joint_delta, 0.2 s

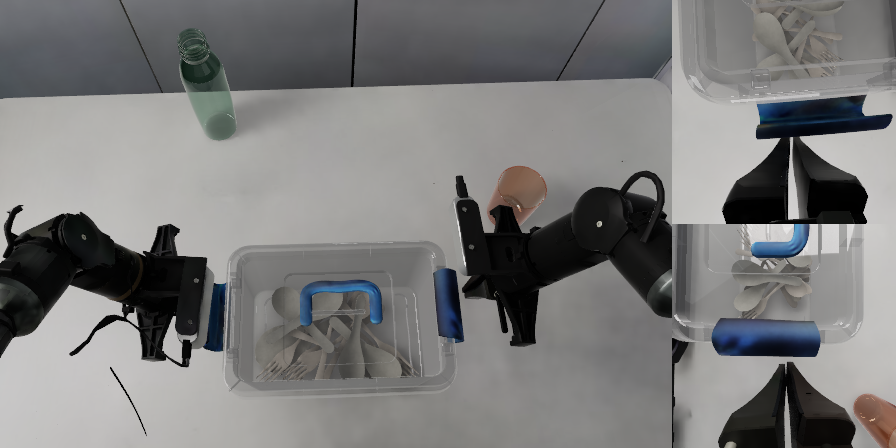R joints 10 86 -54 26 61 -91, 246 -174 148, 0 39 -92, 100 -2 0, 0. L joints -7 90 -50 -31 56 103, 255 181 115, 0 -39 -92, -100 2 -1, 0. Camera 45 10 834, 40 -2 -92, -5 -100 0

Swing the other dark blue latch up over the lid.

L475493487505508460500
